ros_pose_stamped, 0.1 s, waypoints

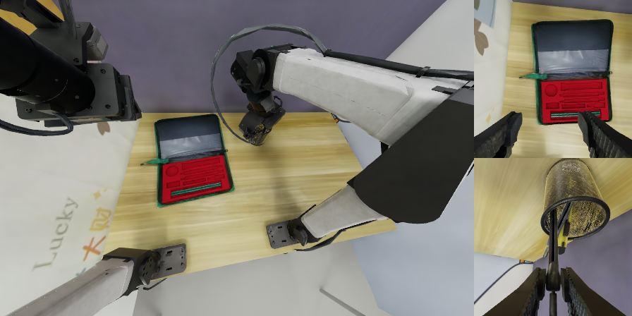R 366 -194 175, 31 -48 -82, 87 50 4, 13. L 276 180 318, 46 1 -89, 1 -100 -1, 50. Camera 53 13 518, 44 -17 -88, -18 -98 9
right_pose: {position: {x: 0.3662, y: -0.1938, z: 0.1753}, orientation: {x: 0.482, y: 0.822, z: -0.136, w: 0.269}}
right_gripper: {position: 0.0131}
left_pose: {position: {x: 0.2762, y: 0.1799, z: 0.3176}, orientation: {x: -0.971, y: -0.003, z: -0.238, w: 0.007}}
left_gripper: {position: 0.0504}

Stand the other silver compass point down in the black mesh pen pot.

right_pose: {position: {x: 0.3706, y: -0.1937, z: 0.1597}, orientation: {x: 0.487, y: 0.815, z: -0.116, w: 0.291}}
right_gripper: {position: 0.0068}
left_pose: {position: {x: 0.2753, y: 0.1800, z: 0.3178}, orientation: {x: -0.972, y: -0.003, z: -0.235, w: 0.004}}
left_gripper: {position: 0.0502}
